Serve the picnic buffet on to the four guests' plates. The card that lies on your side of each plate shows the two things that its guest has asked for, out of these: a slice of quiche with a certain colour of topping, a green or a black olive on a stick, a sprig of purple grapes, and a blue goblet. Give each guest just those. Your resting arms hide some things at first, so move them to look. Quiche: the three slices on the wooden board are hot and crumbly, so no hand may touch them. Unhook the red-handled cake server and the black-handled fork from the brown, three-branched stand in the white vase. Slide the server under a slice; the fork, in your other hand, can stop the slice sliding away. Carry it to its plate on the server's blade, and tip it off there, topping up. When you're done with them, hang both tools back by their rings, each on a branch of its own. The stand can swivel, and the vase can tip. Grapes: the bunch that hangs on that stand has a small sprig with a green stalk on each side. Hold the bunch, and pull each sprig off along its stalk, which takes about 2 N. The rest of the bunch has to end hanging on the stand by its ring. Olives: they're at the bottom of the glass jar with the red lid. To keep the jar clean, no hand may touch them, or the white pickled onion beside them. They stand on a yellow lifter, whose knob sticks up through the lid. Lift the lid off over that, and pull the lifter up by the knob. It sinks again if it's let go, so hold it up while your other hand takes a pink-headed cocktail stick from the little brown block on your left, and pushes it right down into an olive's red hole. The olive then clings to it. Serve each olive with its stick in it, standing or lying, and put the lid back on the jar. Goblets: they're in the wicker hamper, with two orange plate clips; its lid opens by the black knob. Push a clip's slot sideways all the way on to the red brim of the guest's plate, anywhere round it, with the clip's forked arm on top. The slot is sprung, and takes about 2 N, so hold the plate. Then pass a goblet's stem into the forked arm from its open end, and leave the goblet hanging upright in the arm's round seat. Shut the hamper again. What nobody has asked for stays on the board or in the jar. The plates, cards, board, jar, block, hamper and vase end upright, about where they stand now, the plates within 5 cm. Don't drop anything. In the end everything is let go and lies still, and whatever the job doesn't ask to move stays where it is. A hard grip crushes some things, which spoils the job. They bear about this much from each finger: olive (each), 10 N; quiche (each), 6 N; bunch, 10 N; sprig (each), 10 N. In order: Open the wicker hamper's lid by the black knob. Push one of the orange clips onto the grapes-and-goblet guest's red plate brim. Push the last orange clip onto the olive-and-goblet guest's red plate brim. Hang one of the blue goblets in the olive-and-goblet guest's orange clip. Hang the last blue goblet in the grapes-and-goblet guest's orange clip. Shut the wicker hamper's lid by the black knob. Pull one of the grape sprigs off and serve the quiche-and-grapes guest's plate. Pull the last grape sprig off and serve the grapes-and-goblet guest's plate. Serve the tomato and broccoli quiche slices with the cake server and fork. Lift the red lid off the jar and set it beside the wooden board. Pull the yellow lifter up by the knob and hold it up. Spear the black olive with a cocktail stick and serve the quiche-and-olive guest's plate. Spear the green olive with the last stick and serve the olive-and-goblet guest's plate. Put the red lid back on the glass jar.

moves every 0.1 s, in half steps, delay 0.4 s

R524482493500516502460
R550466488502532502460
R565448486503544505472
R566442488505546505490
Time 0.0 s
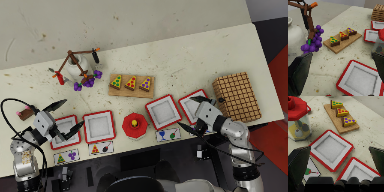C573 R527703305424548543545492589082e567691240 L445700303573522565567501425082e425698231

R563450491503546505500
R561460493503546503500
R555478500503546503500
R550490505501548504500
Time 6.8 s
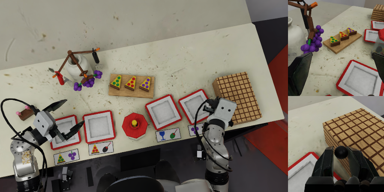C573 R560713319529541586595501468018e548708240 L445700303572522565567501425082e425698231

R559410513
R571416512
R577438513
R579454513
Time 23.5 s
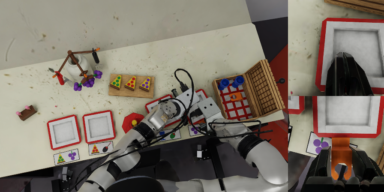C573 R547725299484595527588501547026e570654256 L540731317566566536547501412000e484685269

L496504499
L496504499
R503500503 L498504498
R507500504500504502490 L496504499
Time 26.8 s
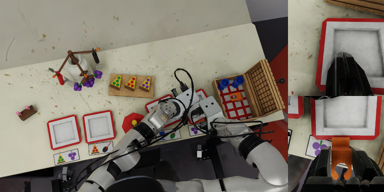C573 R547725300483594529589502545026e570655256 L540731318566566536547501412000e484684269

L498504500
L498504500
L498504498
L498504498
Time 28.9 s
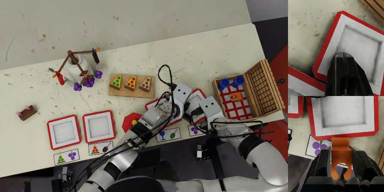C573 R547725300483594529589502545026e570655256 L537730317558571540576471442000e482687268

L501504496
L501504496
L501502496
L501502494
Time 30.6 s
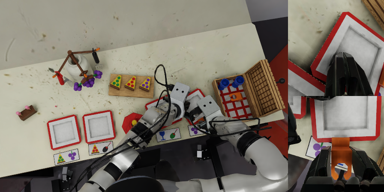C573 R546725301482594528586502551026e568652258 L537730317556572541580465452000e483687268

R496496507 L501502494
R496496507 L501502494
R496496507 L501502496
R497496505 L503502495
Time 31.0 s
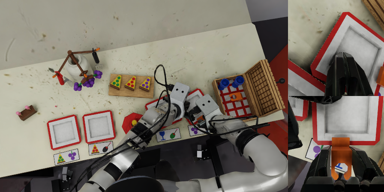C573 R546725302480594528584502554026e567651260 L537730317556572541581465452000e483687268

R497498503 L503504495
L503504495
L503504495
L504504493
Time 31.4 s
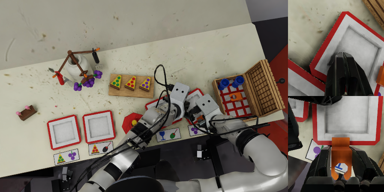C573 R545725302480594528584502554026e567651260 L537730317555572541581465452000e483687268

L504504493
R500500500500500500514 L504504493
R500498500500500500513 L502504492
R503502495497500497509 L504502493
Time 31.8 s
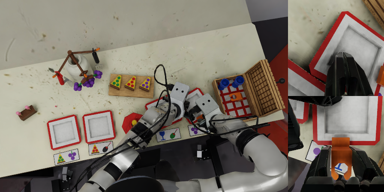C573 R545725303479593529584502554026e567651260 L537730317555572542581466452000e483687268

R506506489495500497500 L504502493
R504506491 L502502492
R504504493 L502502492
R503504497 L503502495
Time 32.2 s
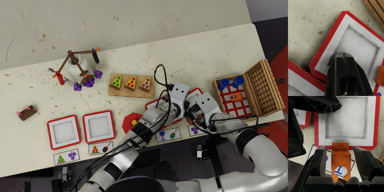C573 R544724304478592531584502554037e567651260 L537730317556572542581465452000e483687268

L503502497
L503504497
L501502496
L501504496
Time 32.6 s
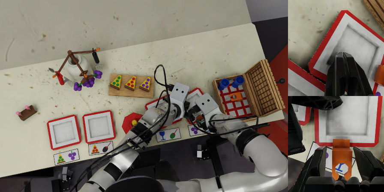C573 R545724303479593529584502554037e567651260 L537730317556572541581465452000e483687268

R505466495 L499478494
R509432488 L496454491
R542426476499506496500 L490432490498502500500
R579434468497512487500 L491414496504504499500
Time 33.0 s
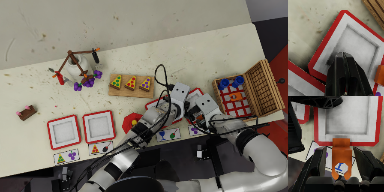C573 R545725303479593529584502555037e568652259 L537730317556572541580465452000e483687268

R594448482505518489500 L491428496505508503500
R592460490508520492500 L490444498505510507500
R589470495510520492500 L489454502506512510500
R561478501510514494500 L495466503505508505500
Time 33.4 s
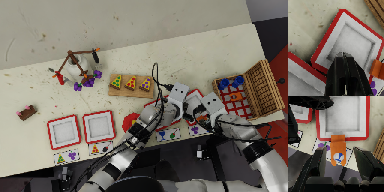C573 R548716301478593530586504551037e572661250 L535726314553576538582467453000e482688268

R556482508512522492500 L490474508505510507500
R559484511514532493500 L485474511504512511500
R563492512514542493500 L473482521504516517500
R554496514513544495500 L468496526502516519500
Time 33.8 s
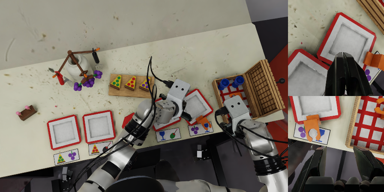C573 R563711297485593533592500540037e574665242 L531719313549580535581473447000e481685270

R541502517511544494500 L461502528504516521500
R536508514509546496500 L459504528504516521500
R526512514507546495500 L457494511505516522500
R522514513507544495500e497514512 L452486496505516522500
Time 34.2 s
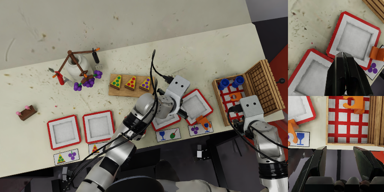C573 R573709300496590543597494522037e574667241 L527716315545584532578481440000e480679273

R515516514505542495500e498506510 L460490479507516516500
R514512519509544496500 L469498473507516514500
R508508528515544497500 L493516484507512506500
R511512523511544496500 L508526502508508502500
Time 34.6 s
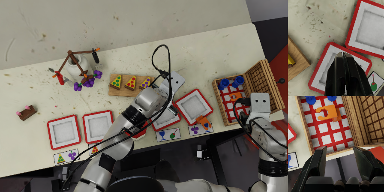C573 R579709305512586550599491493037e573674244 L518718317535590527574491433000e479673275

R513512523511544496500 L514526511507504497500
R513512523511546496500 L513522513507502495500
R514514521511546496500e478550534 L512506513507500495500
R514512521511544494500e473556539 L512496513507500495500e493492505
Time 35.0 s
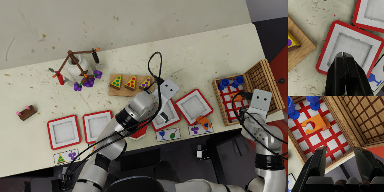C573 R582711309528582550594489467037e572677246 L512721312528593524570498428000e474679276

R518510520510544492500 L510488510505500495500e492488507
R524504520509544488500 L515488505504502493500
R518504522510546490500 L515488505504502493500
R514506521512546490500 L512486509506502493500
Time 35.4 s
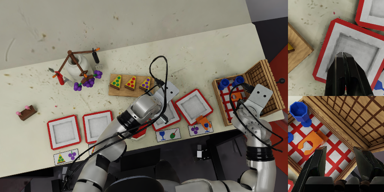C573 R583714314541578547581492442037e570683252 L512726313527593525569500428000e474681275

R502500521512546490500 L508488508505500495500
R494494519512544490500 L505490505
R471484512510538490500 L506494501
R460480506508530492500 L504496499
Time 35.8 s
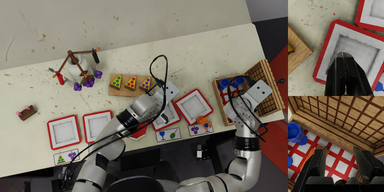C573 R586716319555574539563494422037e564690259 L513726313528593525569499428000e473680276

R456476505508522492500e369560557
R476478489500520490500
R516462481500520480500 Le495490505
R494484501504508491500 Le495490505
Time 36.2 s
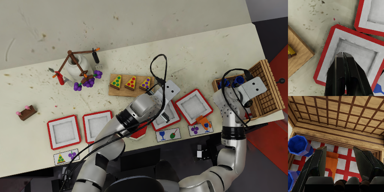C573 R582716323565571529542499409037e556694267 L514725314529592527569499428000e473680276

R494492507506506493500 L498504500
R495498511508504493500e474504507 L497506497
R491502512505502495500e470504508 L498504500
R494502511505502495500
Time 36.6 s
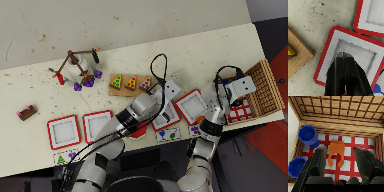C573 R577715322569569522531499405037e539701274 L514724314530591528569500427000e473679276

R498498510506502493500
R495496513506500493500
R494490511506498493500e480500506
R494488511503496495500e482498506
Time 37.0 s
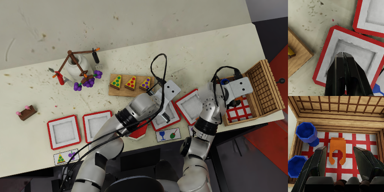C573 R576717322570569519527499404037e536702274 L514725314530592527569499427000e472679276

R496484509505496495500
R500476510506496493500
R497478512506496493500
R496484509505496497500
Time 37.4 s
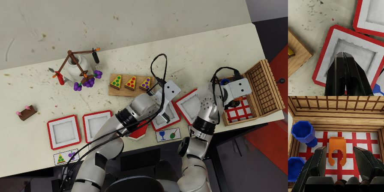C573 R576720322571568518525499403037e534702274 L514725314530592527569499427000e472679276

R496490507
R499494504
hold
hold
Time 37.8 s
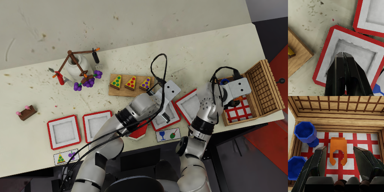C573 R576718322572567519526500403037e533702275 L514725314530592527569499427000e472678276

hold
R503504503 L498502500
R505510503500502500500 L498506502
R510514502 L498508500
R512514501 L498512498
R514514501498504498500e493498505 L497512497
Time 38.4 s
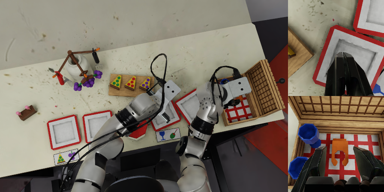C573 R576717323572566521527501404037e533702275 L514725314530592527569499428000e472678276

R513516499e489498506 L498510500
R511518496 L500508498
R513518497 L498512500
R510516500 L496514499
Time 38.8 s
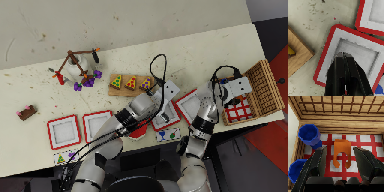C573 R577719324572566521527502404037e533702275 L513726314529592527569499428000e472679276

R513516499 L496514499
R515516497 L496514499
R515514497 L498512500
R511510496 L498508500
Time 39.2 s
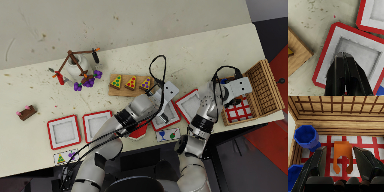C573 R579721324572566520526501403037e532701276 L513728314530592527569499428000e472680276

R507506495 Le498494502
R505504495 Le497494503
R505504495 L503502497
R505504495 L505502495
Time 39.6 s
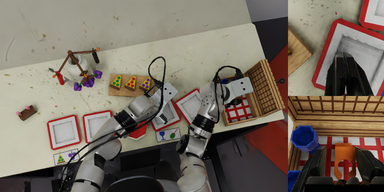C573 R580723325572566520526502403037e533701276 L512730314529592527569499428000e471681276

R505504495
R503502497
hold
hold
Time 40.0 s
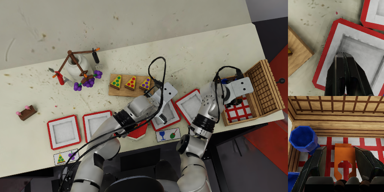C573 R580723325572566520525501403037e533701276 L512730314529592527569500428000e470681276

hold
hold
hold
R500500500500502500492
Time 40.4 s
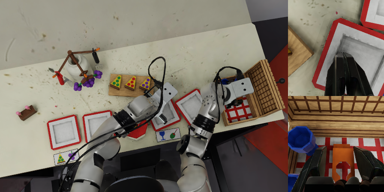C573 R581724325573566519525501403037e533701275 L512730314529592527569499428000e470681276

R500500500500502500492
R500500500500500500484
R500498502502500500484
R500498502502500500484
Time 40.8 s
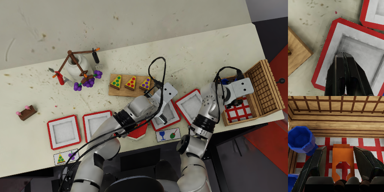C573 R581724324573566519525501403036e533701275 L512730314529592527569499428000e470681276

R498498502502500500492
R498498502502500500492
R498468502500500500492 L500502500
R498442500 L500504500
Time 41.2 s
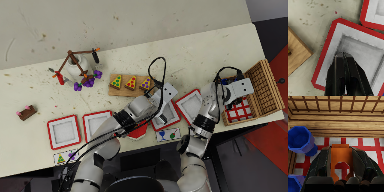C573 R581724324573566519524501403026e533701275 L512730314529592527569499428000e470681276

R488432497502484500490 L500506500
R479442491502470498490 L500506502
R468464489505458497490 L498508502
R461482489503454497490 L498508502
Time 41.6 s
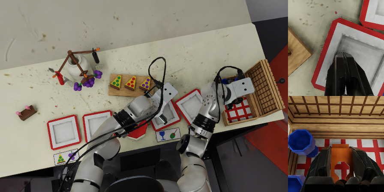C573 R581721324573566519524501403026e533701276 L512730314530592527569499428000e470681276

R459490491505452497490e492526470 L496508501
R459490493507450497490e497522469 L494508501
R459494489505450497490 L494508499
R461494489505450495490 L492508498
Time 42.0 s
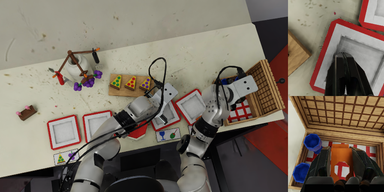C573 R578712323570564531539502408026e533702275 L513731314530591527569499427000e470681276

R457494493505450497490 L492508498
R457494491505450497490 L494508499
R457494489504450499490 L494506499
R459494489505452497490 L492506498
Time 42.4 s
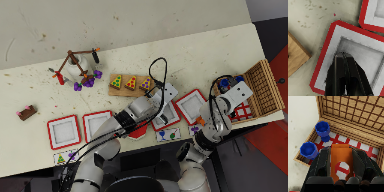C573 R572710321560561552563504423026e534706269 L513731314531591528569499427000e470681276

R457492491506450499490 L492508498
R457492489506452499490 L495506497
R456492486506452499490 L495506497
R458494485504452499490e563484430 L492506498
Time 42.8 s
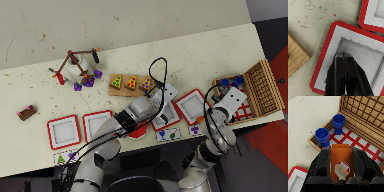C573 R565708319544558569583503444026e538708262 L513731314531591528569499427000e471681276

R457496482504454499490e566474422 L492506498
R451496483504452499490 L495506497
R445498480505454503490 L495506497
R452498475504456499490 L494506499
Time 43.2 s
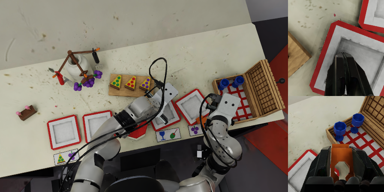C573 R558707316524555580595502470026e546708254 L513731314531591528569499427000e471681276

R448506466498458498490e532466439 L492506498
R443512461497460495490e529464445 L492508498
R461510473498474498490 L494506499
R463514471496482499490 L494506499
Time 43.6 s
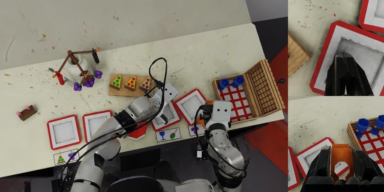C573 R548707312499554584600501501026e556703242 L513731314531591528569499427000e471681276

R461520463493484496490 L492506498
R452532450487482495490 L492508498
R467522466490488498490 L492506498
R455514470493486503490 L495506497
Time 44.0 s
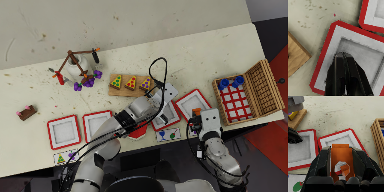C573 R538709306480556581597500524026e561698233 L513731314531591528569499427000e471681276

R455514470495488503490 L495508497
R455520463492486500490 L495506497
R457512470495492505490 L492506498
R472506479497496505490 L492506498
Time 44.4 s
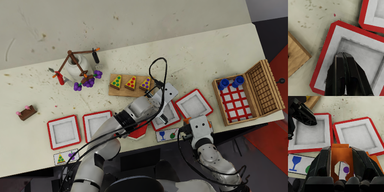C573 R531714299474562574594498534026e566689231 L513731314531591528569499427000e471681276

R482512490 L495508497
R490516500 L495506497
R495518503 L495506497
R508524502 L495506497
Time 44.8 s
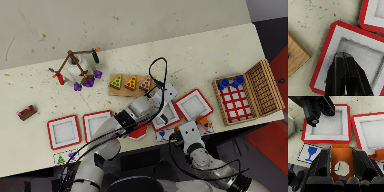C573 R524718294469566568590498543026e572677237 L513731314531591528569499427000e471681276

R510522502 L492506498
R509522506499502496490e498506508 L492508498
R507520506e500504510 L495506497
R507518506 L495506497
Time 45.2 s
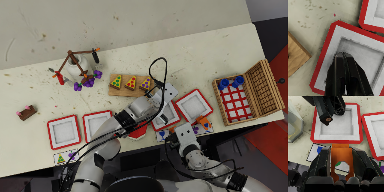C573 R521720293465565567590502544026e572677239 L513731314531591528569499427000e471681276

R509510504 L495506497
R511506505 L495506497
R511502505 L495506497
R511502505 L492506498
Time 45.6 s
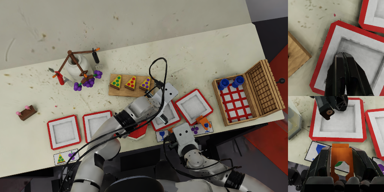C573 R520724293465566566589501545026e572679241 L513731314531591528569499427000e471681276

R511500505 L492508498
R511500505 L495508497
R509498506 L495506497
R505500503 L494506499
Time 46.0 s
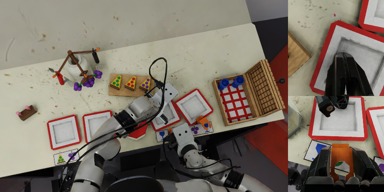C573 R520725293465567566589502545026e572680241 L513731314531591528569499427000e471681276

L495506497
L492508498
L492506498
L495506497
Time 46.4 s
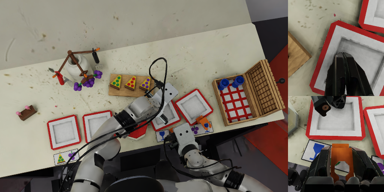C573 R521725293467567567590501544026e572679241 L513731314531591528569499427000e471681276

R497498505502502500490 L495506497
R494496511504504499490 L495506497
R493496513504504499490 L492506498
R492502508 L492506498
R492502508 L495506497
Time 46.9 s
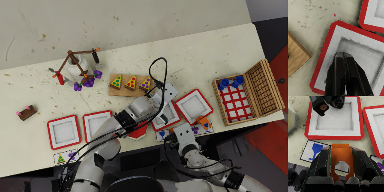C573 R521725294467566567590501543026e572680240 L513731314531591528569499427000e471681276

R493502513 L495508497
R494502509 L495506495
R494500511 L497506495
R491498512e497502522 L497506493
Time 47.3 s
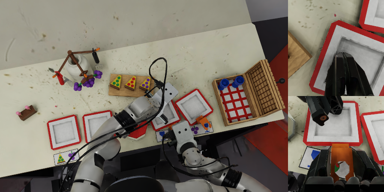C573 R520724296469565570591499541026e571682242 L513731315531591529569500428000e471681276

R490498516e497502524 L497506495
R494500509 L497506495
R496498507 L495506495
R497496503 L497506495
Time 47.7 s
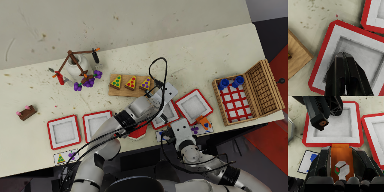C573 R519724298469565570591499541026e570684244 L513731315530591529569500428000e471681276

R497496503 L497506495
R497496503 L497506495
R497496503 L497506495
R497496503 L497506495
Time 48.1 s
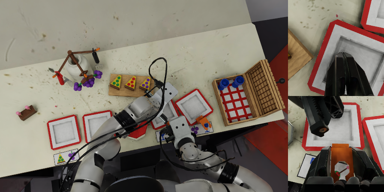C573 R519725299469565569591499541026e570684246 L513731315530591529569500428000e471681276

R498496502 L495506495
L495506495
L497506495
L497506493
R497496505502502498490 L497506495
R496494509505504497490 L497506495
